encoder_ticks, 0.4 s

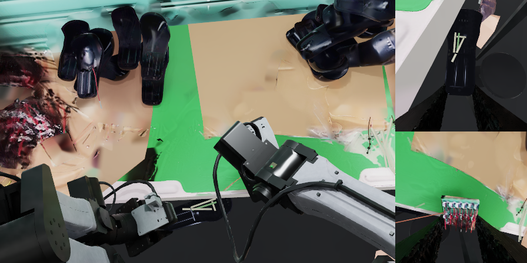R joints 49 84 48 -43 17 22, 216 -55 63, 35 -5 -94, 40 -90 19, 54. L joints 23 93 5 -3 38 89, 128 167 -59, 22 -59 -78, -92 -40 4, 43. Camera -5 4 850, 35 10 -93, 4 -100 -9
2609,3005,2600,1564,2240,2294,54,2310,3107,2099,2016,2482,3058,43

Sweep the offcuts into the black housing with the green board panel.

2625,3076,2656,1578,2250,2310,14,2208,3069,2093,2040,2472,2941,0
